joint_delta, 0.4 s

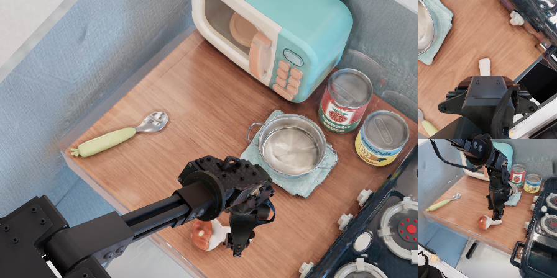R joints -8 6 33 1 51 39, 262 -33 69, -2 1 -100, -75 -67 1, 43. Camera 50 -174 864, 32 28 -90, 66 -75 0

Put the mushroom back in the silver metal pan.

R514537513500449510502
